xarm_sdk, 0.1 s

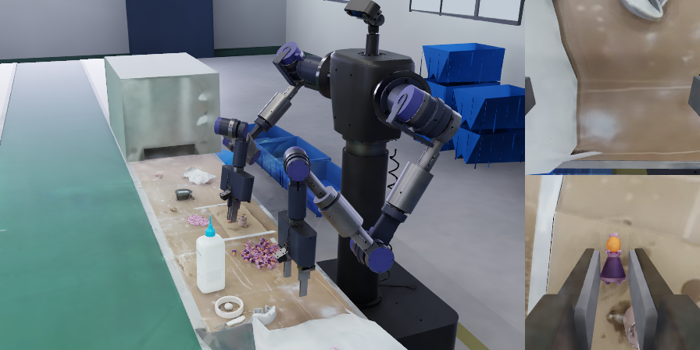R 411 -77 53, 16 5 -99, 23 -97 -1, 15. L 412 475 105, 0 -1 -100, 2 -100 1, 90. Camera 944 1675 877, -32 -88 -34, -94 35 0
right.set_servo_cartesian([411.3, -76.9, 52.6, -179.6, -9.7, 13.3])
right.set_gripper_position(145)
left.set_servo_cartesian([412.4, 475.4, 105.2, 179.5, 0.0, 1.0])
left.set_gripper_position(849)

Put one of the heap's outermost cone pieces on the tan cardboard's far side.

right.set_servo_cartesian([410.6, -79.3, 32.2, -179.7, -9.8, 12.7])
right.set_gripper_position(0)
left.set_servo_cartesian([411.4, 473.5, 104.2, 179.4, 0.1, 0.9])
